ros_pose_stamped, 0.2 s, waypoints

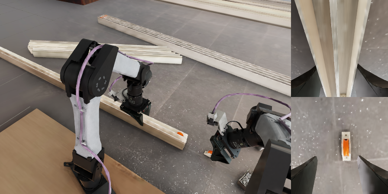R 390 19 58, -19 61 -77, 98 21 -7, 56. L 296 318 43, -1 -1 -100, 96 29 -1, 41. Camera -39 -89 662, 48 56 -68, 76 -65 0
right_pose: {position: {x: 0.3905, y: 0.0195, z: 0.0577}, orientation: {x: -0.602, y: -0.723, z: -0.185, w: 0.283}}
right_gripper: {position: 0.0560}
left_pose: {position: {x: 0.2957, y: 0.3182, z: 0.0425}, orientation: {x: -0.594, y: -0.805, z: 0.006, w: 0.001}}
left_gripper: {position: 0.0409}

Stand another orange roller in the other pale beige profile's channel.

right_pose: {position: {x: 0.4019, y: 0.0223, z: 0.0688}, orientation: {x: -0.584, y: -0.738, z: -0.205, w: 0.269}}
right_gripper: {position: 0.0564}
left_pose: {position: {x: 0.2947, y: 0.3180, z: 0.0394}, orientation: {x: -0.598, y: -0.802, z: 0.006, w: 0.003}}
left_gripper: {position: 0.0000}
